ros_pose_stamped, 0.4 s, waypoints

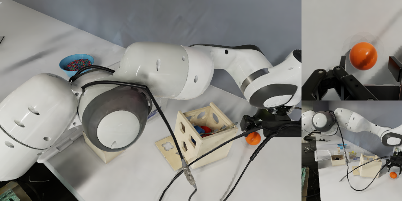R 730 -330 59, 15 13 -98, -66 75 0, 70. Camera 89 -397 661, 58 50 -64, 65 -76 -1
pose: {position: {x: 0.7299, y: -0.3302, z: 0.0586}, orientation: {x: -0.352, y: 0.931, z: 0.033, w: 0.092}}
gripper: {position: 0.0696}

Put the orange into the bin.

pose: {position: {x: 0.7387, y: -0.3270, z: 0.0260}, orientation: {x: -0.343, y: 0.934, z: 0.035, w: 0.096}}
gripper: {position: 0.0702}
